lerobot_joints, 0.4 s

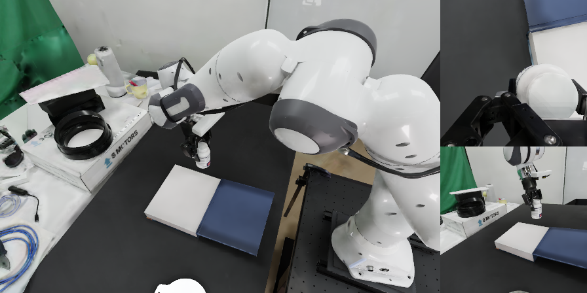R joints 22 39 -39 -103 26 114 -16, 557 -119 141, -29 7 -95, 21 98 1, 56. Camera 282 406 842, 24 -62 -75, -93 -36 0
{"j1.pos": 22.2, "j2.pos": 39.2, "j3.pos": -39.4, "j4.pos": -102.6, "j5.pos": 25.6, "j6.pos": 114.5, "j7.pos": -16.5, "grip.pos": 67}

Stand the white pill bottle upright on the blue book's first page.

{"j1.pos": 25.3, "j2.pos": 38.7, "j3.pos": -38.0, "j4.pos": -100.5, "j5.pos": 26.8, "j6.pos": 111.7, "j7.pos": -6.6, "grip.pos": 20}
